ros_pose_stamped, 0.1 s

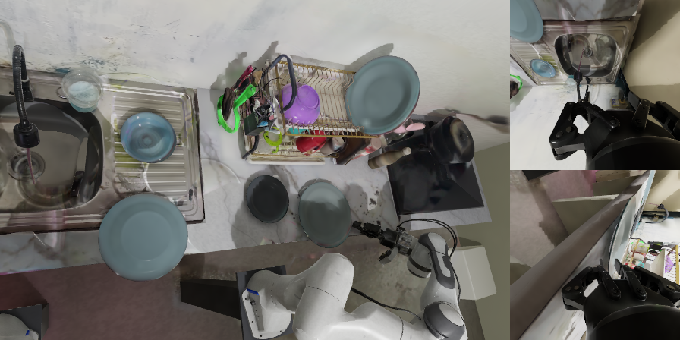R 196 -846 32, 51 69 -52, 17 51 85, 32. L 348 440 396, 49 0 -87, 1 100 1, 87. Camera 150 200 1100, 23 -47 -85, -12 -88 45
right_pose: {position: {x: 0.1963, y: -0.8460, z: 0.0323}, orientation: {x: 0.204, y: 0.847, z: 0.453, w: 0.189}}
right_gripper: {position: 0.0322}
left_pose: {position: {x: 0.3476, y: 0.4396, z: 0.3956}, orientation: {x: 0.004, y: 0.968, z: 0.003, w: 0.252}}
left_gripper: {position: 0.0874}

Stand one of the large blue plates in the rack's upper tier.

right_pose: {position: {x: 0.2011, y: -0.8363, z: 0.0247}, orientation: {x: 0.210, y: 0.849, z: 0.444, w: 0.194}}
right_gripper: {position: 0.0333}
